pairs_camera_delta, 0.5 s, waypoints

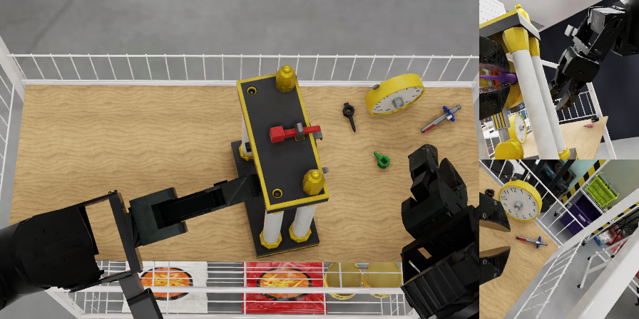R 260 1 999, 18 -51 84, 71 66 25, 19. L 39 27 910, 95 -30 7, -5 7 100, 13. Camera 1025, 0 -35 -94

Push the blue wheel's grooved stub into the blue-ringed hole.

R: position x=+11 y=-41 z=+55 rotation rx=-5.0 ry=+3.8 rz=+13.1 grip=+1 | L: position x=+0 y=+0 z=+0 grip=-13
